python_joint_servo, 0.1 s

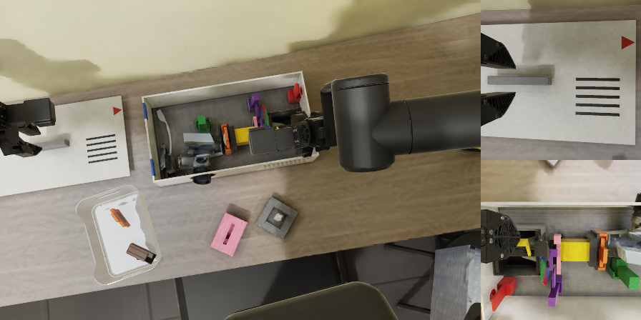R joints 92 -136 -77 -126 -58 70 8, 386 -103 113, 18 13 -98, 98 0 18, 0. L joints -91 64 -115 -79 11 13 -60, 465 454 89, 0 -2 -100, -100 0 0, 32. Camera 202 34 990, 16 -3 -99, -16 -99 0
right.servo_j([1.600, -2.380, -1.349, -2.194, -1.011, 1.217, 0.143])
right.gripper.move(0.000)
left.servo_j([-1.580, 1.111, -2.009, -1.381, 0.185, 0.219, -1.050])
left.gripper.move(0.032)

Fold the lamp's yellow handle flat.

right.servo_j([1.613, -2.386, -1.337, -2.180, -0.996, 1.203, 0.141])
